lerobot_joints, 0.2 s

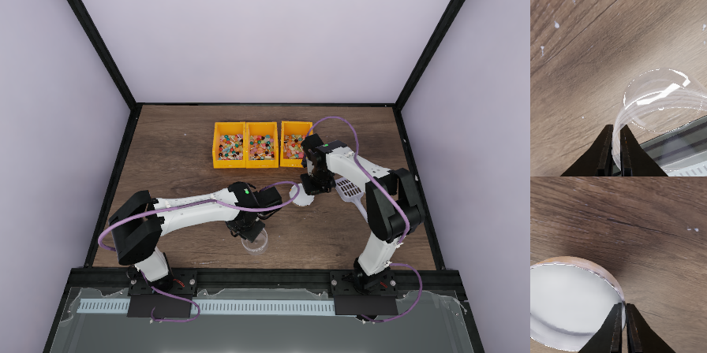R joints 24 101 68 -54 -2 10, 289 -170 67, 3 4 -100, 24 -97 -3, 3. L joints -64 96 67 -62 -4 -26, 142 58 83, 6 5 -100, -59 -80 -8, 5. Camera -166 -5 953, 50 0 -86, 0 -100 0
{"right_j1.pos": 24.1, "right_j2.pos": 100.7, "right_j3.pos": 68.3, "right_j4.pos": -54.4, "right_j5.pos": -1.6, "right_j6.pos": 9.5, "right_grip.pos": 4, "left_j1.pos": -63.6, "left_j2.pos": 96.0, "left_j3.pos": 66.9, "left_j4.pos": -61.7, "left_j5.pos": -4.4, "left_j6.pos": -25.8, "left_grip.pos": 5}

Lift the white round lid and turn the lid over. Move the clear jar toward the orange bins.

{"right_j1.pos": 20.5, "right_j2.pos": 96.3, "right_j3.pos": 69.5, "right_j4.pos": -58.2, "right_j5.pos": -11.2, "right_j6.pos": 7.5, "right_grip.pos": 0, "left_j1.pos": -53.6, "left_j2.pos": 105.6, "left_j3.pos": 78.9, "left_j4.pos": -64.7, "left_j5.pos": -4.9, "left_j6.pos": -13.4, "left_grip.pos": 0}
